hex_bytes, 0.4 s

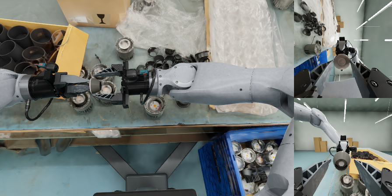R -147 543 248, -100 0 -3, -3 0 100, 60. L -171 543 244, 100 0 4, 0 -100 0, 44. Camera 777, 0 93 36, 100 0 0

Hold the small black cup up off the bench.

80B7FF72D80080080045C7FB7FF809800800800FFF
